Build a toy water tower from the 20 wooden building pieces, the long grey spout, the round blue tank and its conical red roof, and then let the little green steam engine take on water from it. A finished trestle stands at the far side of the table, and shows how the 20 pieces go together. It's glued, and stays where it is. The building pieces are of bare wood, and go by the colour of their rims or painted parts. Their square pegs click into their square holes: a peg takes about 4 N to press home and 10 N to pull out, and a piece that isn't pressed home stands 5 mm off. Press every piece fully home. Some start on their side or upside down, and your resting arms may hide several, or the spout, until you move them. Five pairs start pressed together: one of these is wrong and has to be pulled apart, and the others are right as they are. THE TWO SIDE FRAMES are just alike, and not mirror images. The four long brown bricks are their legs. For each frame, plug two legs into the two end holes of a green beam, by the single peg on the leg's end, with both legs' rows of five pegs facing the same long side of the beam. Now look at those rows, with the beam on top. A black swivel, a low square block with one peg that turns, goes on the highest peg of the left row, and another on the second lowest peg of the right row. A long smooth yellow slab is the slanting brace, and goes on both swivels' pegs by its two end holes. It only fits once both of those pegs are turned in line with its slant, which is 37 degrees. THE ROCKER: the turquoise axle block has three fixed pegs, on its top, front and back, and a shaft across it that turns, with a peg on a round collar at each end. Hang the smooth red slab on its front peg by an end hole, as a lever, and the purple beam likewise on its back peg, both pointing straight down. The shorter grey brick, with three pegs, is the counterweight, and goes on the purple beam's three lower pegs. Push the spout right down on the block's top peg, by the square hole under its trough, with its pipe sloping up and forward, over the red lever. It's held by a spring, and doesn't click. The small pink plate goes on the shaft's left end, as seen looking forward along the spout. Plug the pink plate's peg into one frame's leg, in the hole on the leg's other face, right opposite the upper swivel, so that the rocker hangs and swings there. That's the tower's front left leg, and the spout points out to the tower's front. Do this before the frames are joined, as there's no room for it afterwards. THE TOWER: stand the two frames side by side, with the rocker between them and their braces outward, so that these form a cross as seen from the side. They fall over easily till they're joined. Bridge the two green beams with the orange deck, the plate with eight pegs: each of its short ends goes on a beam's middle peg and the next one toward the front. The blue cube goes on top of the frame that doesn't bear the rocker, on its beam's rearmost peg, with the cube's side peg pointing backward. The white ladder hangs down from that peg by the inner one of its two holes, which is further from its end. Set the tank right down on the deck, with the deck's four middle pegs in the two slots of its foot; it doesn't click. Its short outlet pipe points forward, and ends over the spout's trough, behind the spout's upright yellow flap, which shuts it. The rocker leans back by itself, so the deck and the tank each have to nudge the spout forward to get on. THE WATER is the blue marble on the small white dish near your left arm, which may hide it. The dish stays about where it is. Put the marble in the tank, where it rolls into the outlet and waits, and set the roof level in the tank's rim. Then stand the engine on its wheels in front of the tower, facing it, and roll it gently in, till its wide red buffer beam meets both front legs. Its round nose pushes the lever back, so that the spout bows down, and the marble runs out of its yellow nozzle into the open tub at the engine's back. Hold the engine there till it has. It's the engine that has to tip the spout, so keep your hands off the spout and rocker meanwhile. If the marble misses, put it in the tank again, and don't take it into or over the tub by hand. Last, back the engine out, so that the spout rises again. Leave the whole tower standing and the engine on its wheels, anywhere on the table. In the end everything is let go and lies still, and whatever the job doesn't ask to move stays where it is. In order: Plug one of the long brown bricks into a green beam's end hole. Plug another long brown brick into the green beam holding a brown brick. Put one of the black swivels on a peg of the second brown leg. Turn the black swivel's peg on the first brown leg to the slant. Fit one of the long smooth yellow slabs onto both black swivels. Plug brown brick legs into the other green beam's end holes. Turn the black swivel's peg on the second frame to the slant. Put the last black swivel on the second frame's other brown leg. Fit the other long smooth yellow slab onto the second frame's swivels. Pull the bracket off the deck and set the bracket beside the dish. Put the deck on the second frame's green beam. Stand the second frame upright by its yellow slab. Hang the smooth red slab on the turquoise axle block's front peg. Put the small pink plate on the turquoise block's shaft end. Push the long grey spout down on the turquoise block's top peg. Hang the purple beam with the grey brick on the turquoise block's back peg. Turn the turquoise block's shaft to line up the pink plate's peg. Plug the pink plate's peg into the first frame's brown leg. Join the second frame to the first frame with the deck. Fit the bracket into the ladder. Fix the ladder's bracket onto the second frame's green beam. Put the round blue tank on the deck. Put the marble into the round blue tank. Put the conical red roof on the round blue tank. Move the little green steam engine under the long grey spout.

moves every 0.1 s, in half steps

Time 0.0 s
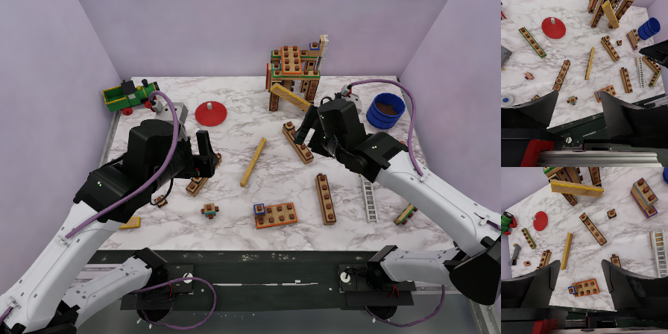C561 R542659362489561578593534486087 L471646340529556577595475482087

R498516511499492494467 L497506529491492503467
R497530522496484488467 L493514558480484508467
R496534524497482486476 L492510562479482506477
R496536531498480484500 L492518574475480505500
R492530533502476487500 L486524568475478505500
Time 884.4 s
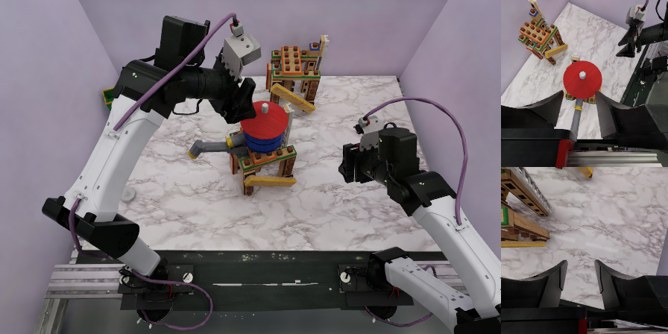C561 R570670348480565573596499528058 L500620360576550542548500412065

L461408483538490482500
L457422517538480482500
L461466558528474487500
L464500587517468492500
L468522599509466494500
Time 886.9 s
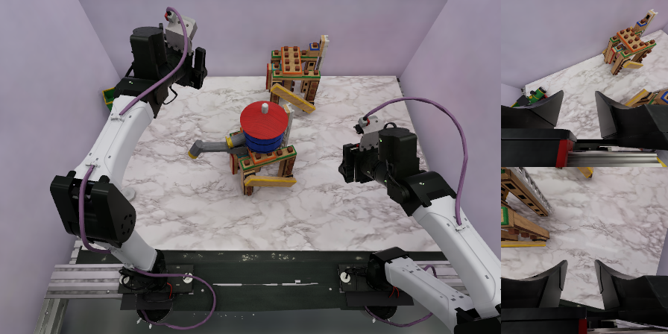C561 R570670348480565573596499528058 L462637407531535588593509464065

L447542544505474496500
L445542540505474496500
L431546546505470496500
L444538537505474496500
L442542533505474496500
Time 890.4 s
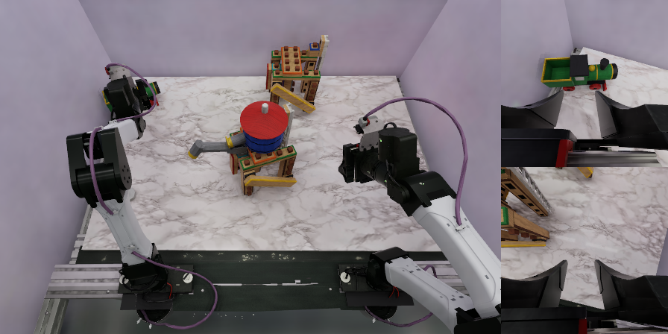C561 R570670348480565573596499528058 L398686422464533587593503537065

L489480509511492502500
L490480508509492501500
L488482507509492501500
L491484506509494501500
L492488504507494500500
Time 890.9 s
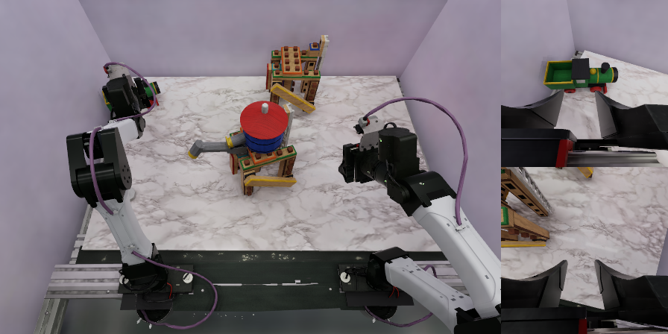C561 R570670348480565573596499528058 L397684422462530587592503539065

L495492504506496499500
L496496502
hold
hold
hold
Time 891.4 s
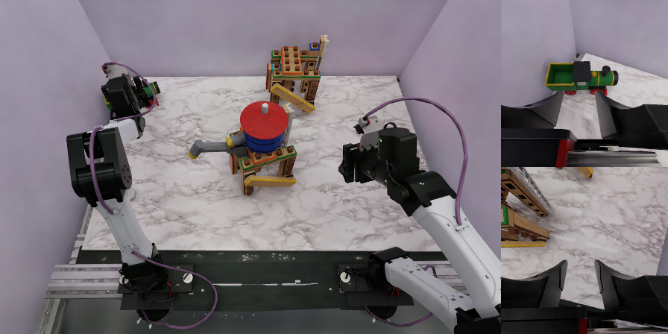C561 R570670348480565573596499528058 L396683423460528587591501541065

L501506517
L499510533502500501500
L498512532
L497518527
L497516519
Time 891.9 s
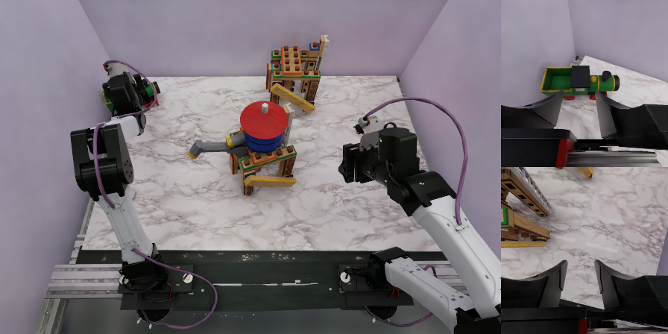C561 R570670348480565573596499528058 L395685428460527587591501541065

L493508522
L493506517
L494510513
L493514510
L495518511
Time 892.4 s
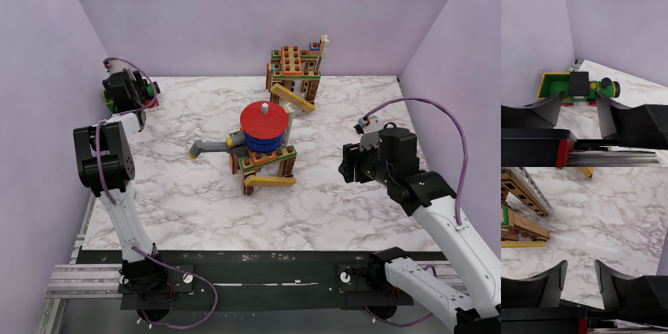C561 R570670348480565573596499528058 L394685432459525588591501542065

L495520511
L496520509
L498516503
L500512500
L501510496
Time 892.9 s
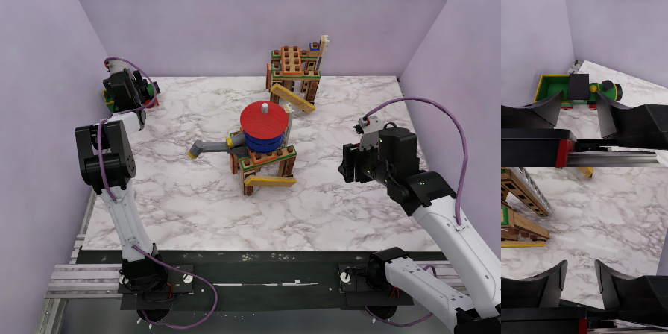C561 R570670348480565573596499528058 L393687434459525588591501542065

L502510497
L502510497
L502510497
L502510497
L501510496
L502506497
L501504498
hold
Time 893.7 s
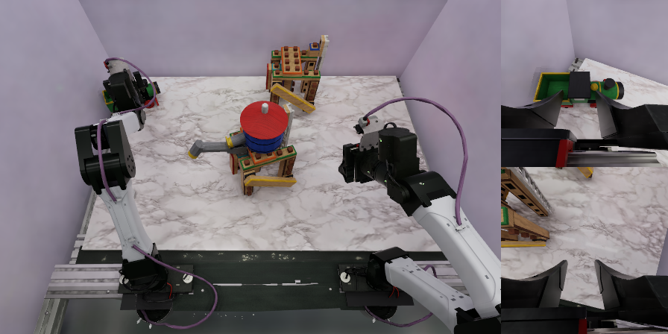C561 R570670348480565573596499528058 L393688433459527587591501542065

hold
hold
L502498501502500501460
L502498501502500501460
L502498501502500501460
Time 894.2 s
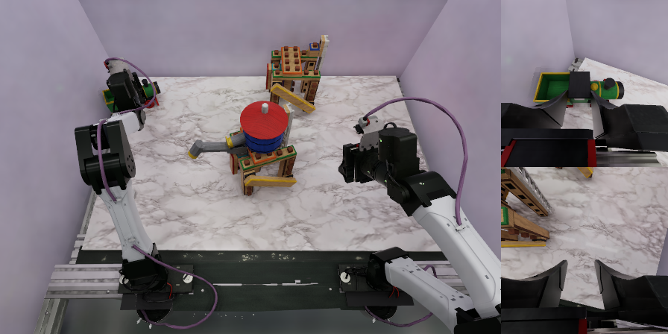C561 R570670348480565573596499528058 L393688433460527587591501542045

L500498500502500501460
L500498500502500501460
L502498501502500501460
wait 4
L508478496
L513458492500502500490
L526438472
L535420451
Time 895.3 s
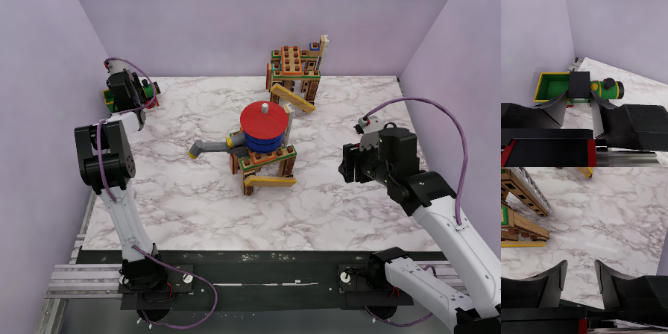C561 R570670348480565573596499528058 L393688432460529587591502542045

L545412429
L554402423
L554396433511502502490
L551394433517502504490
L544394433519500503490
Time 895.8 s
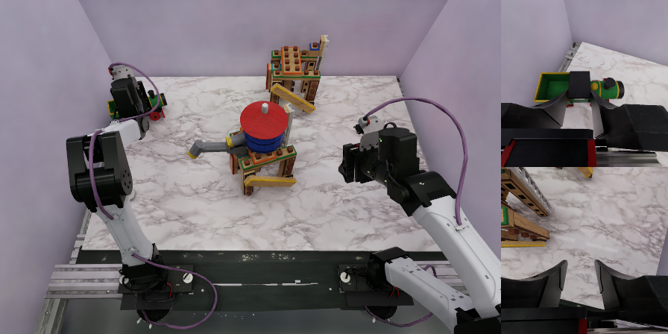C561 R570670348480565573596499528058 L403685416463537585592504538045

L542400429522498503490
L542404429522498503490
L542408429522498503490
L541412431523498501490
L542416429523498501490
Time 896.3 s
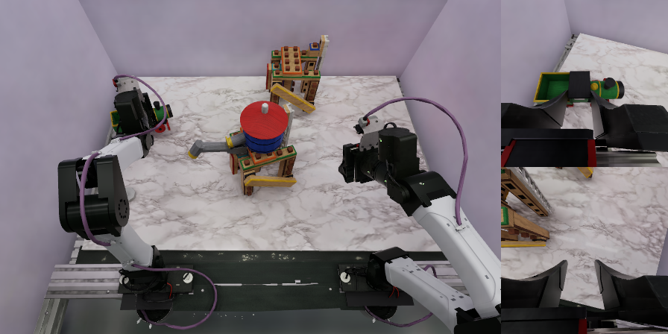C561 R570670348480565573596499528058 L410681402465537586593505536045

L540422428523496501490
L539428427522496500490
L537436426521496497490
L535442425521494497490
L534448424518494498490
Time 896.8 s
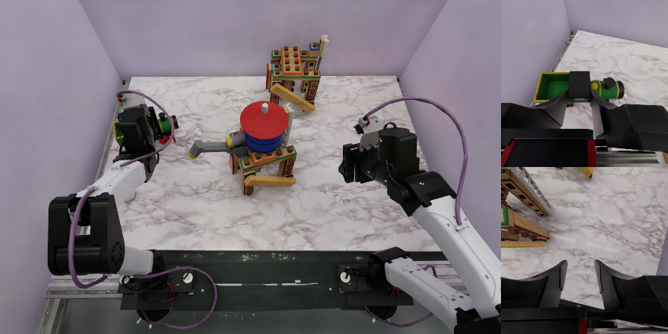C561 R570670348480565573596499528058 L419676385466534588594505534045

L536456421517494497490
L534462420515494496490
L531466420515494496490
L530472419513494494490
L528478418511494495490
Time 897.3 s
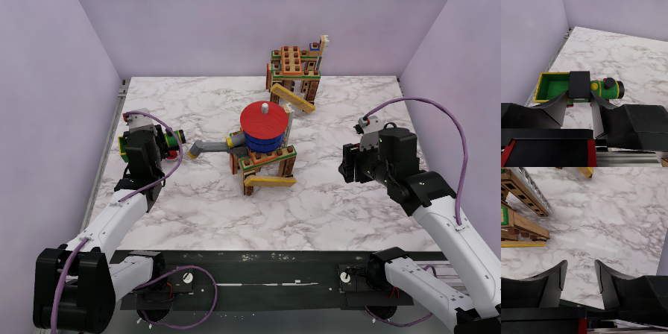C561 R570670348480565573596499528058 L427674369468532589595505532045

L528482418511492495490
L528488418509492494490
L529496416508492496490
L523500422506490494490
L525506423505488496490
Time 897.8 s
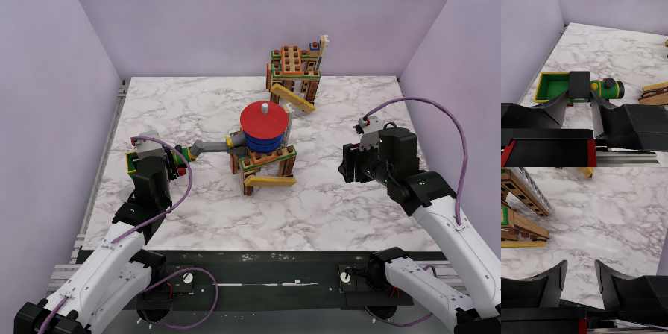C561 R570670348480565573596499528058 L436673355472530591596504528045

L525512423503486495490
L515512438503486495490
L513516444503482495490
L509516453504480498490
L507512461506478499490
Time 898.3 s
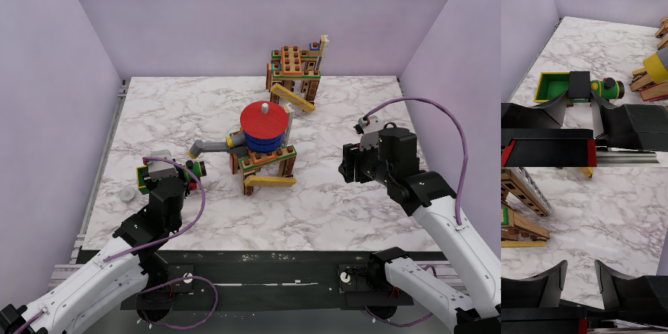C561 R570670348480565573596499528058 L446676343476530592597503525045

L505514470507480497490
L496514478507478497490
L493514481507478497490
L496510485508482498490
L492508490508482498490
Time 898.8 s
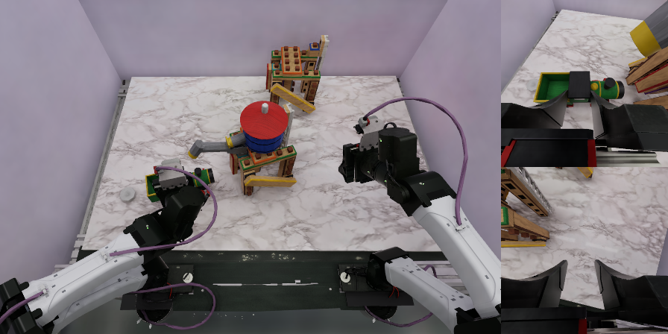C561 R570670348480565573596499528058 L450680340475531592597502526045

L487506494510482499490
L484506494509484501490
L486506496509484501490
L489504498510486499490
L489496498511486498490
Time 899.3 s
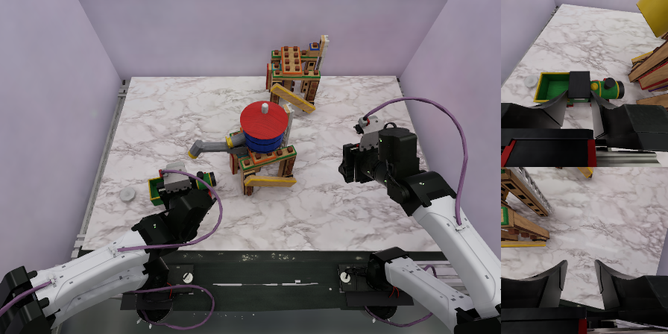C561 R570670348480565573596499528058 L452684339473533591596504527045

L488490499514486497490
L486486500514486497490
L483484501513486499490
L483484501513486499490
L483484501513486499490
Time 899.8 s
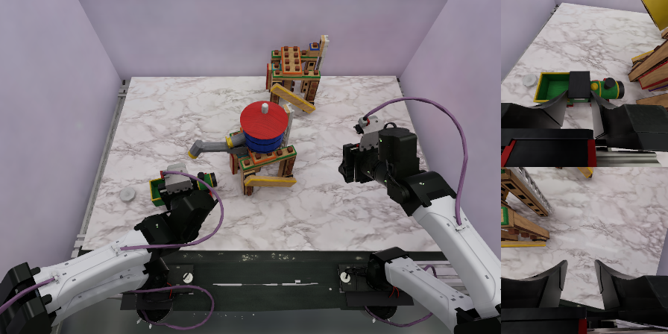C561 R570670348480565573596499528058 L452685339472532591596503528045

L483484501512486501490
L486486500509490501490
L488490499506492502490
L493494500
L496498499
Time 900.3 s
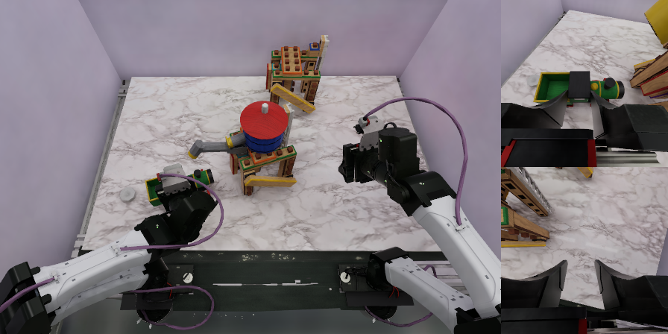C561 R570670348480565573596499528058 L450683339467528590594501534045

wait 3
L500510500496502499490
L502518501494500498490
L503526502492500497490
L508530503489502498490
L516526506492502497490
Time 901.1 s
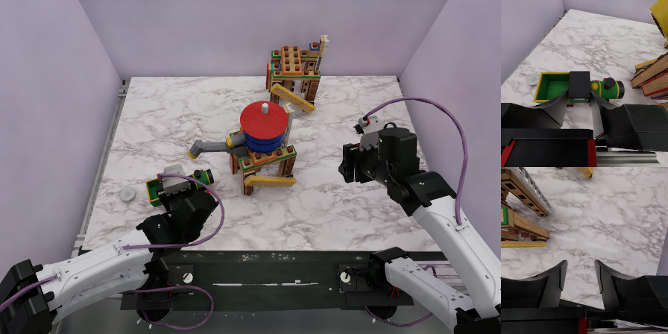C561 R570670348480565573596499528058 L450685339467528590594502534045

L523520506492504497490
L528512509496504495490
L532504509497504493490
L537496513500504493490
L539494514499504494490
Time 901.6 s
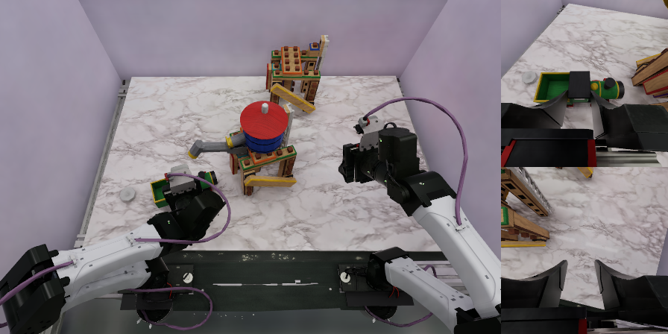C561 R570670348480565573596499528058 L453688340466530589594503535045

L539494514
L537494513
L537494513
L537494513
L536494512
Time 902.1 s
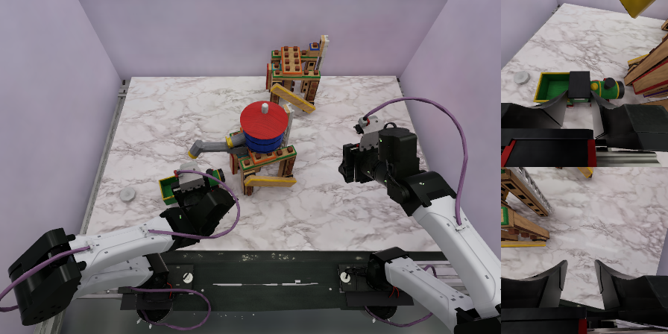C561 R570670348480565573596499528058 L458688342467530589594502534045

L532494509
L528496509
L528496509
L526496508
L528496509
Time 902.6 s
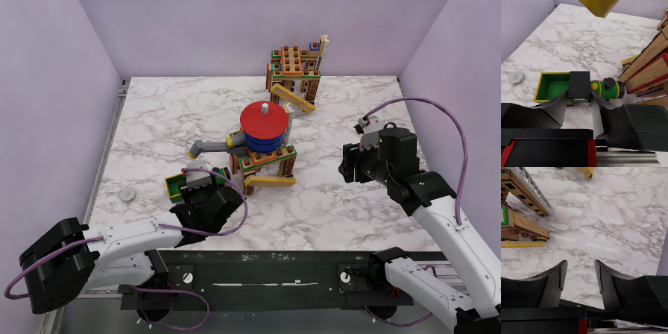C561 R570670348480565573596499528058 L463688343467530590594502534045

L522496507
L516496506
L511496502
L509496501
L509496501
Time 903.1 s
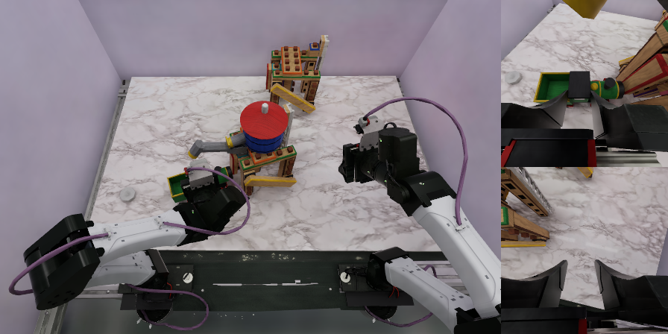C561 R570670348480565573596499528058 L464688344467530590594501534045

L508496503
L506496502
L504496501
hold
hold
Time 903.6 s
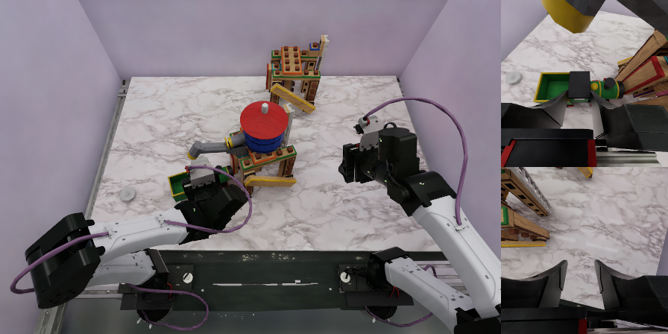C561 R570670348480565573596499528058 L465687344467530589594502534045

hold
hold
hold
hold
hold
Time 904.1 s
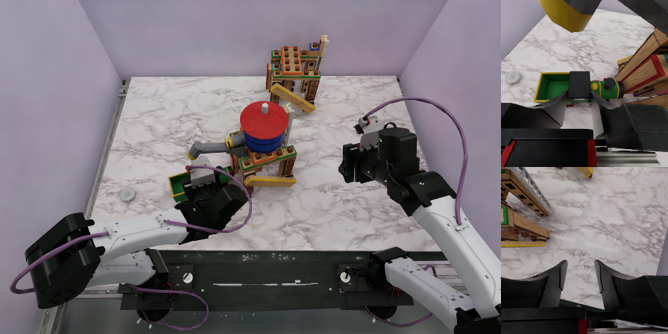C561 R570670348480565573596499528058 L465687344468531589594502533045

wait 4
L500504500
L499508502498500499490
L504508501
L511508502
L514506504
L516506506
L514504504
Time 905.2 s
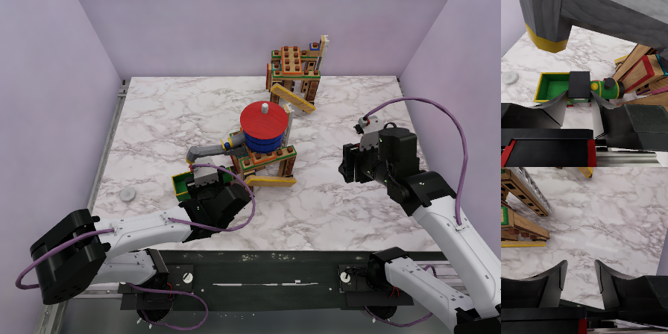C561 R570670348480565573596499528058 L467688345469532589595502533045

L512506503
L512506503
L514506504
L512506503
L512506503
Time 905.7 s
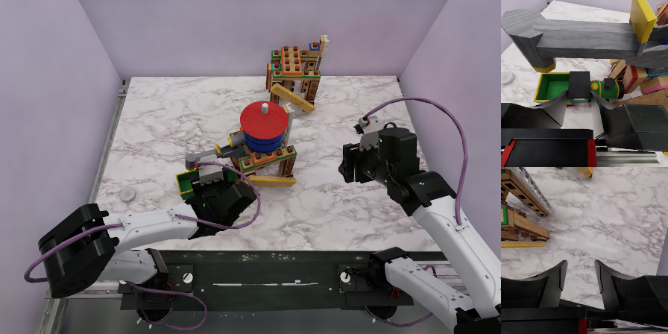C561 R570670348480565573596499528058 L470688346469532589595502532045

L512506503
L512506503
L511506502
L508506503
L506506502
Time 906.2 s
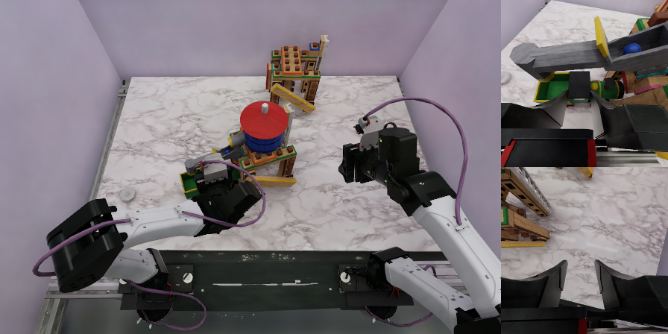C561 R570670348480565573596499528058 L473688347469532589595502532045

L506506502
L506506502
L506506502
L506506502
L508506503
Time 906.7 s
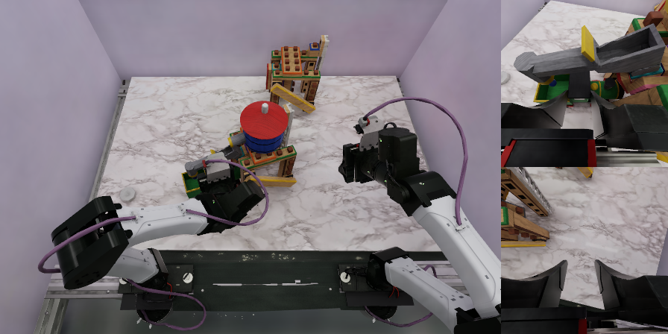C561 R570670348480565573596499528058 L474688347468532589594502533045

L506506502
L506506502
L504506501
L504508501
L504506501
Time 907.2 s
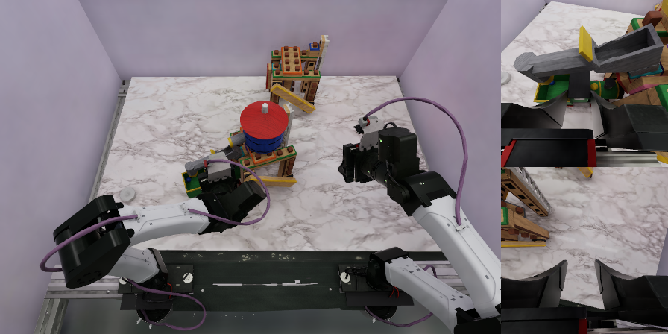C561 R570670348480565573596499528058 L475688348468532589594503533045

L504508501
L504506501
L506506502
L504506501
L504506501
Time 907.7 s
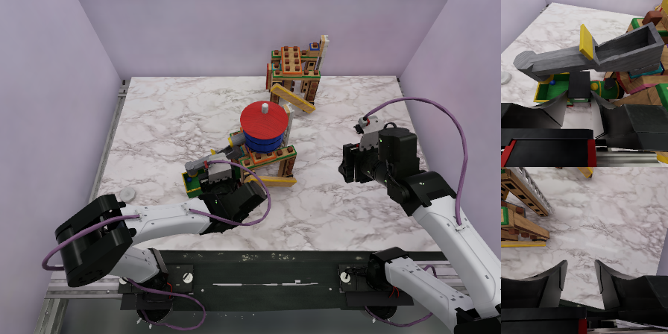C561 R570670348480565573596499528058 L475688347467531589594503533045

L504506501
L504506501
L504506501
L504506501
L503506502
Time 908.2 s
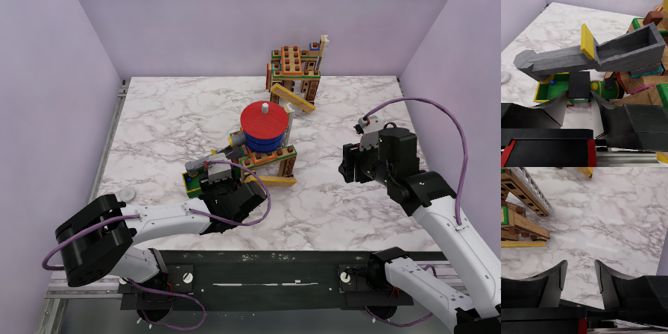C561 R570670348480565573596499528058 L475688347467531589594503534045

L503506502
L503506502
L504504501
L503506502
L503506502
L504504501
L504506501
L494504498500500500490
L486504496
L478504493
L472506491501498498490
L463506487
L456506483
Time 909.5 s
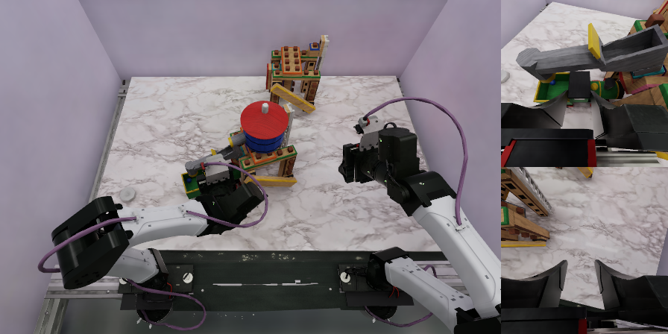C561 R570670348480565573596499528058 L474688347468531590594499534045

L448506480
L444508480
L445508482496500507490
L443508484496500509490
L446508483496500509490
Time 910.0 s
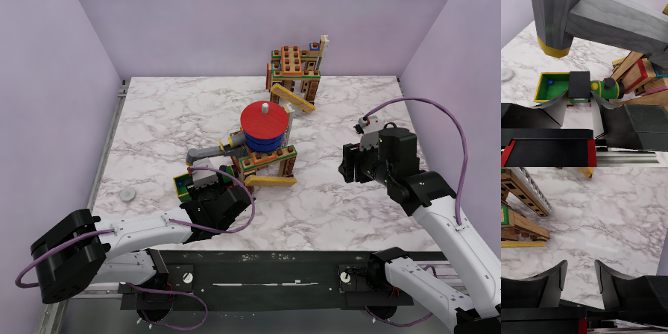C561 R570670348480565573596499528058 L467687344469531590594496534045

L446508483495500511490
L446508483495500511490
L446510483494500513490
L446510483496500514490
L448510485496500514490
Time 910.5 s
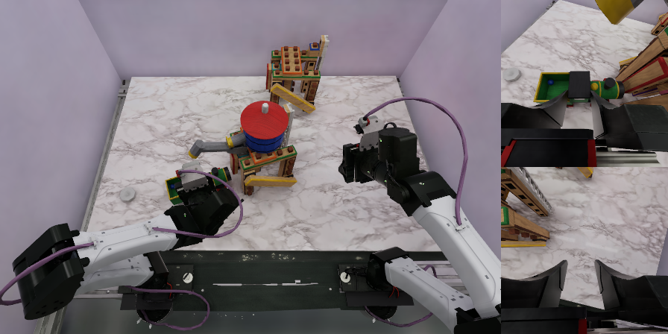C561 R570670348480565573596499528058 L462687342470531590594495534045

L457510488496500514490
L459510490496500514490
L463510490496500514490
L465510491497498512490
L463510490497498512490
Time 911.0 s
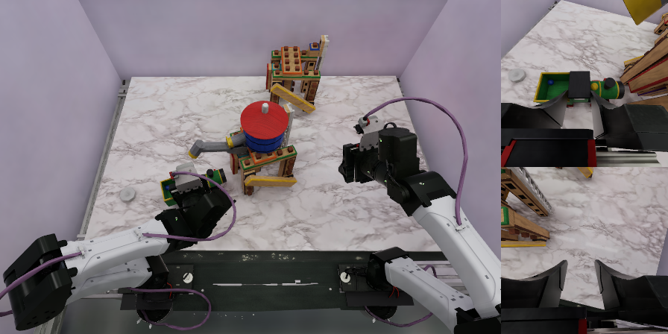C561 R570670348480565573596499528058 L458687341470531590594496533045

L463510490497498512490
L460510488497498512490
L459510490497498512490
L465510491497498512490
L469510492496498514490
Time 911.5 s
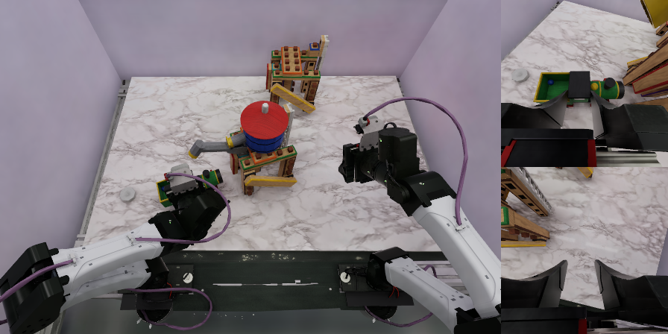C561 R570670348480565573596499528058 L456687340470531590594495533045

L476510493496500514490
L476510493496500514490
L476510493497498512490
L476510493497498512490
L480508494498498511490
